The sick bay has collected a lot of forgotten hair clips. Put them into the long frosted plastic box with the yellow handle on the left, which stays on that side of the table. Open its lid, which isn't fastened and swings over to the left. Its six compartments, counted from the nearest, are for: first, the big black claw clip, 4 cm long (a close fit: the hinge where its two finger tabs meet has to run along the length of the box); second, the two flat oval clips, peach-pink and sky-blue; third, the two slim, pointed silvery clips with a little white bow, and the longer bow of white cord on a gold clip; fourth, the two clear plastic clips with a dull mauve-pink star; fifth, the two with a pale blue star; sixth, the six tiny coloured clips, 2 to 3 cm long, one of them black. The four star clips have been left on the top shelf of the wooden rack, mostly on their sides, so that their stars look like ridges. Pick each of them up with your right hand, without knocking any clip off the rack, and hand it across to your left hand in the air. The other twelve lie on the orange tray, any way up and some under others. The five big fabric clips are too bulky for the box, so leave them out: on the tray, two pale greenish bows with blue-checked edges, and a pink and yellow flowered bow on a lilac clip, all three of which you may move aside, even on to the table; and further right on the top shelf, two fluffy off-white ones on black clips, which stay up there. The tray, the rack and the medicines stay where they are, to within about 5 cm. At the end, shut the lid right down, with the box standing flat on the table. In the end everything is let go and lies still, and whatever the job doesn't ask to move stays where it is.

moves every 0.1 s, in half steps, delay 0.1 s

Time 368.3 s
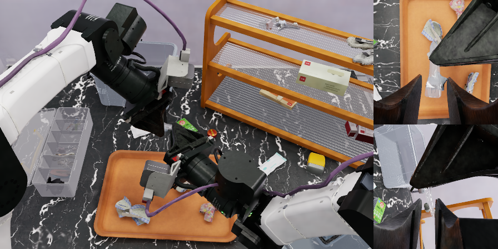C550 R493635364432494573528406518015 L491638365567574492496492400026

L500492498502500498494
L500492500502500498494
L500492502502500498494
L500494502502500498495
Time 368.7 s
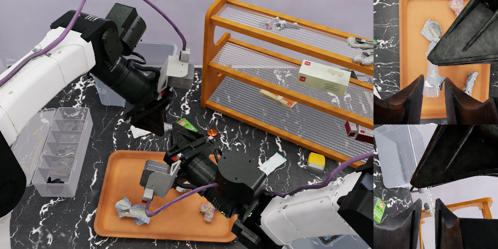C550 R493635364432494573528406518015 L491638364567574492496492400022

L502494500502500498495
L502494500502502498507
L502494500
L502496502
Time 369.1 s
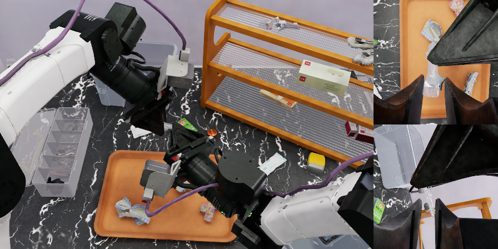C550 R493634364432493573528406518015 L491638364567574492496493400022

hold
hold
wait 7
R500504500
R500506500
